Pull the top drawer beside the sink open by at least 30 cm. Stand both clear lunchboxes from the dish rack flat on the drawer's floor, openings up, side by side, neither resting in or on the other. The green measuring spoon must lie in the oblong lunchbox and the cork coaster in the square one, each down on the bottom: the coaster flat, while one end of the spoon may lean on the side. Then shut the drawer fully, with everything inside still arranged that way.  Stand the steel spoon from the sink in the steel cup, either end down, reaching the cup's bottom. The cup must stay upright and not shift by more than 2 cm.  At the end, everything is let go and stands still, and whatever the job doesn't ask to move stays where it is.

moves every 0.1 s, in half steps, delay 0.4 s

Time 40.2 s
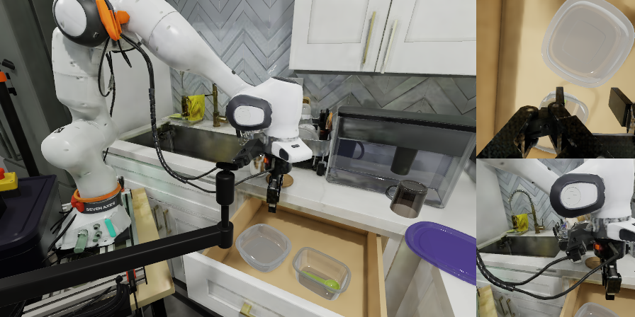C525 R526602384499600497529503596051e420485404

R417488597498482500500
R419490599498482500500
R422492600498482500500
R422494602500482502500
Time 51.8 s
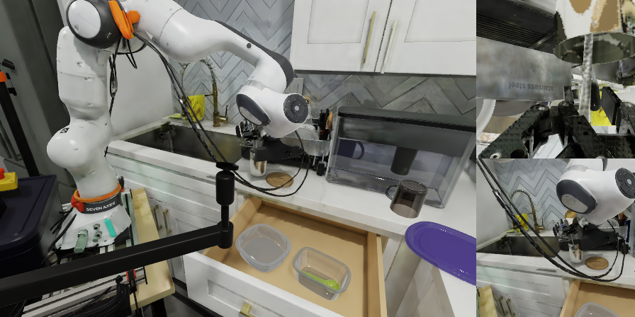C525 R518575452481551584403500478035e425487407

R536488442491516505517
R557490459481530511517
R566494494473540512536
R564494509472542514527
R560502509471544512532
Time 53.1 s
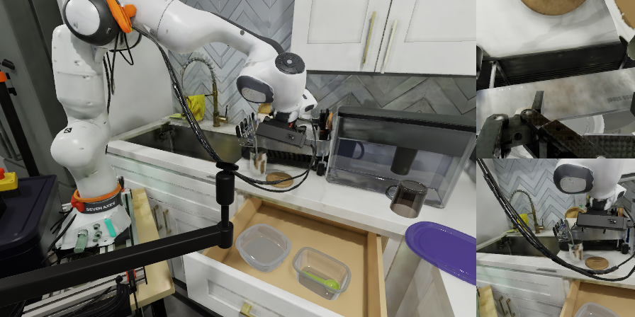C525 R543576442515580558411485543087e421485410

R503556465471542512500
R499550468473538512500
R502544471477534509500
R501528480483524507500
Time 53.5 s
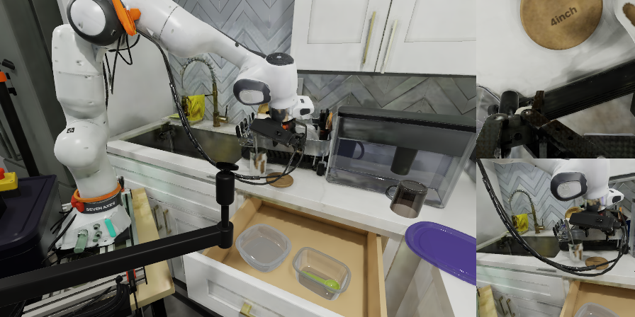C525 R546584437521591535431489572087e420485413

R502520486489516506500
R503508493494508503500
R503502495
hold
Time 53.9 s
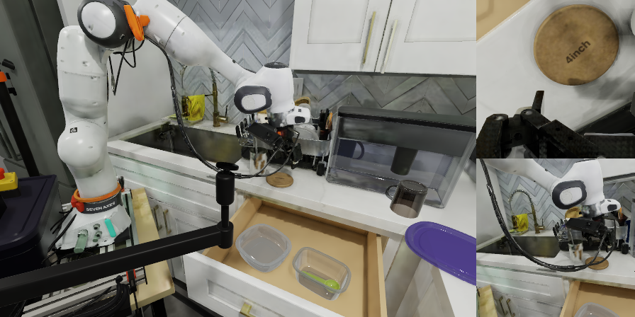C525 R546594432520597513453498588087e423486415

hold
hold
hold
R509522505
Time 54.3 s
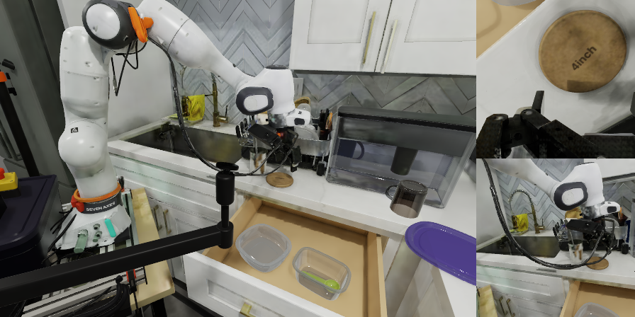C525 R546596430519598509457500590087e424487416

R517544508
R526562512
R528560512
R509536491
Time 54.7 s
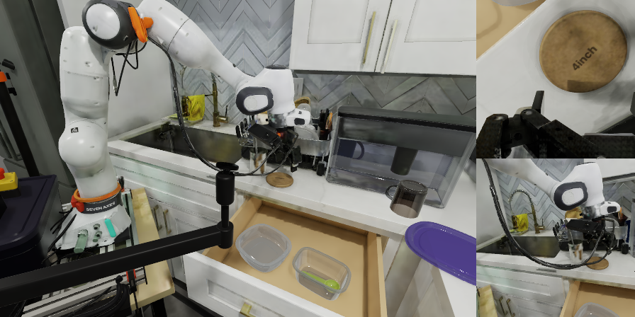C525 R546596430519598509458500591087e425488417

R489518469
R473502453
R467498452
R472500462
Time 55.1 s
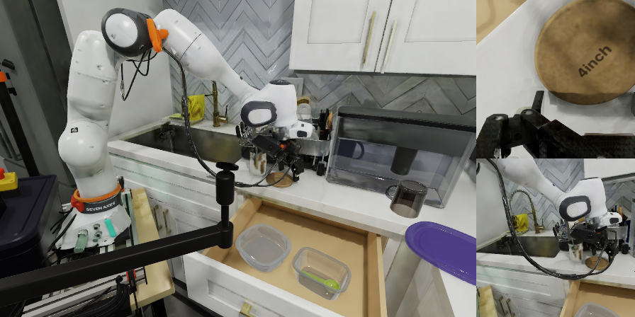C525 R550608432519598508458501591087e431492420

R477500467
R488500486
R495498497
hold
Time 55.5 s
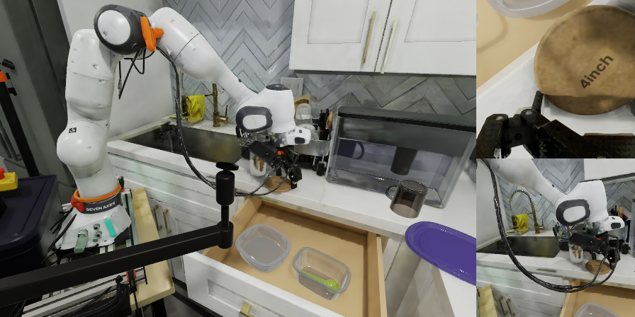C525 R545609423519598508458501591087e429490417

hold
hold
hold
R495476495504502499500
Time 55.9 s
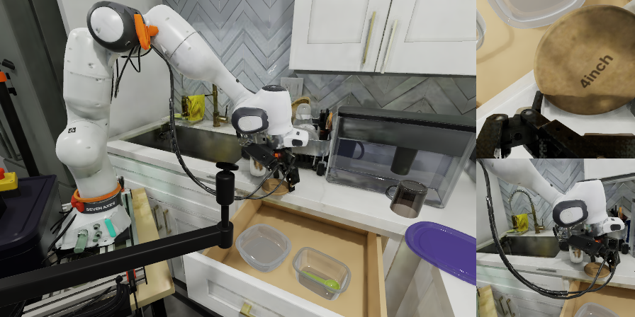C525 R543609420519598508458501591087e428489415

R493452491506502499500
R479452479522512501500
R470472474535520503500
R469492466545524502491
R470492472546524499491
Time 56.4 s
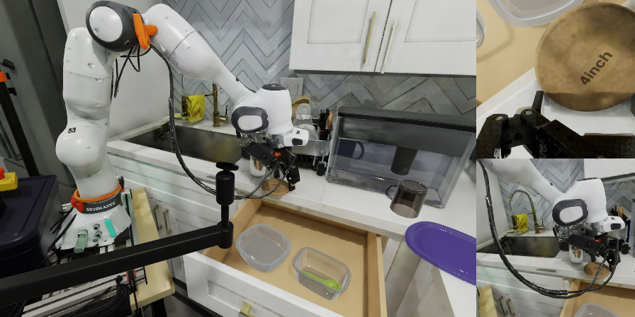C525 R543606419520598510458500591087e427488414

R468486474548524499489
R465490469546524499500
R470490472546524499492
R470490474546526499495
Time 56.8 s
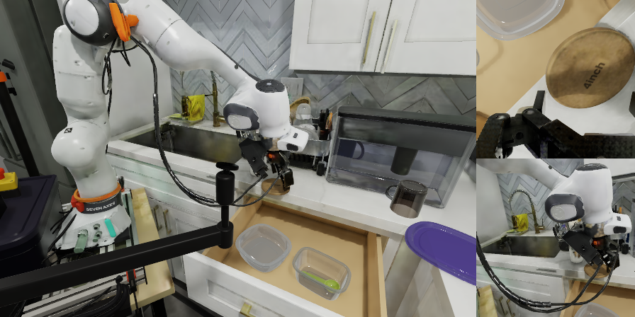C525 R538601413522593531473476593082e421485409

R470492474546526499492
R472494474546526499500
R475500479548526499491
R479506483546526497495
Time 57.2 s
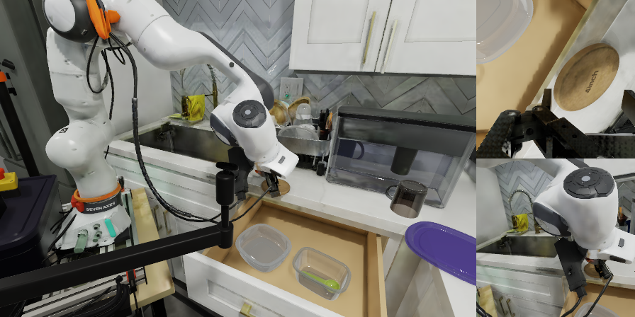C525 R531599407530578555491445583071e418484404

R485516492546526497491
R488522498546526499495
R498532512542524500490
R507538519538522498495
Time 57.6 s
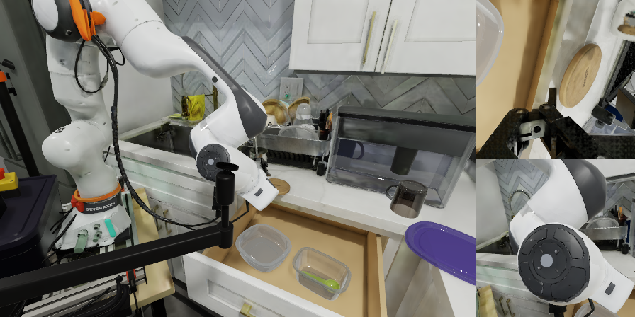C525 R526598401543556571506420559062e418484399

R521526535526514498494
R530514540514508500500
R532500536
R527498530
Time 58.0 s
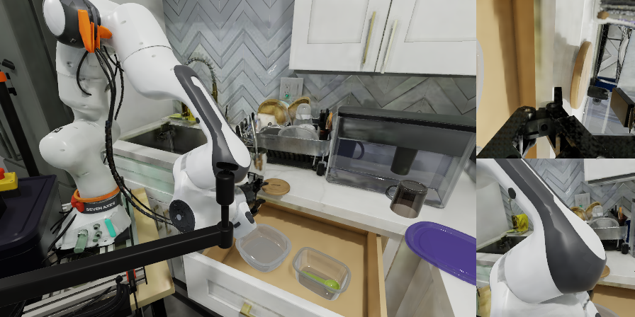C525 R524603402557532576514405529052e426488397

R512492512500500500474
R504484501500500500474
R498480498500500500460
R496478501500500500465
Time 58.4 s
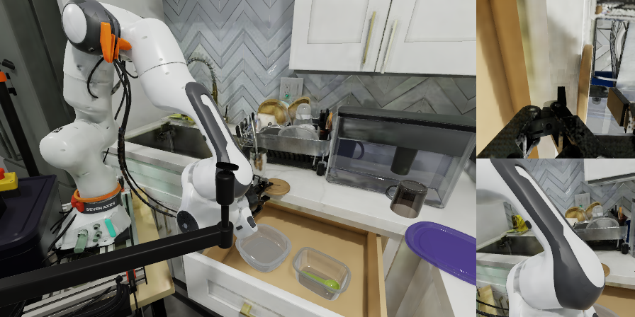C525 R529605409561524575515403519048e431491398

R496488503500500502474
R498498502500500502484
R498502502500500500490
R498502500500500500490
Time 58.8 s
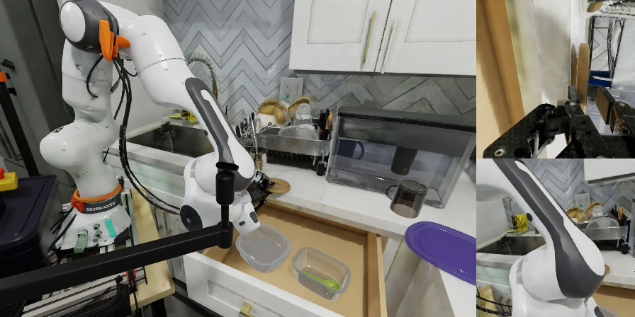C525 R530602410562524575515403519021e430490398

R498502500500500500490
hold
hold
R489482481
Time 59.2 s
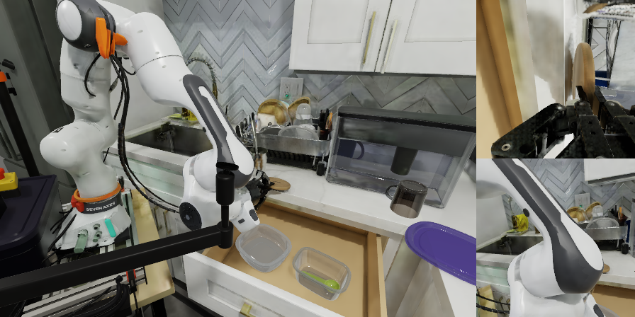C525 R530601410562524575515403519011e428489398

R480462462498500502490
R460462423490512516490
R445478401480522527490
R452526420473526534490
R472560447471526537490
R497612482469528537490
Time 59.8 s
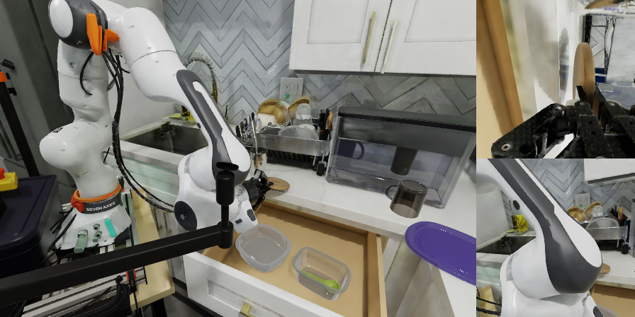C525 R528598404562527573518404520011e424487398

R512626502471530537490
R516620510476526530490
R519604507477522526490
R516568500484516516490
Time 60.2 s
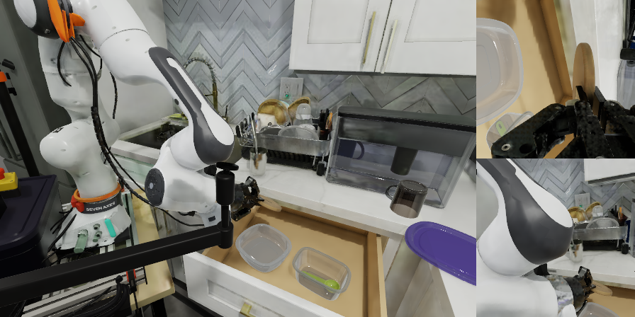C525 R519605388564555553545417532011e413483398

R508546503490510512490
R508516501497506505490
R503502495
R502496500
